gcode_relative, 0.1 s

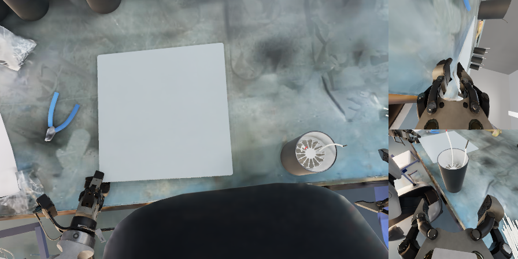R 195 -363 140, 48 77 -42, 85 -53 0, 120. L 247 244 29, 87 -23 -43, 41 -15 90, 10. Camera 193 12 1015, 15 -1 -99, -9 -100 0

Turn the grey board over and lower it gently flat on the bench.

T1 G91 G1 X0.0 Y0.0 Z0.0 A0.0 B0.0 C0.0 S120.6
T2 G91 G1 X-2.3 Y0.2 Z1.3 A0.5 B2.0 C0.2 S22.6
